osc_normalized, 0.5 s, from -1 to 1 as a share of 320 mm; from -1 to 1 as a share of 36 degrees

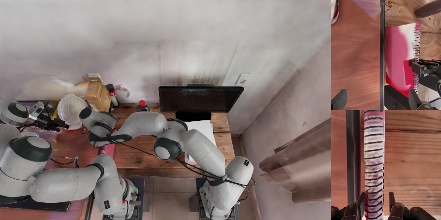R 325 425 190, 0 -1 -100, 0 -100 1, 37. L 331 641 332, 0 -50 -87, 0 -87 50, 89. Camera -120 7 1327, 51 1 -86, 0 -100 -1

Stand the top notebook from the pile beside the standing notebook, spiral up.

[0.005, -0.067, 0.186, 0.000, 0.000, 0.000, 0.20, 0.005, -0.253, 0.091, -0.296, -0.100, 0.157, -1.00]
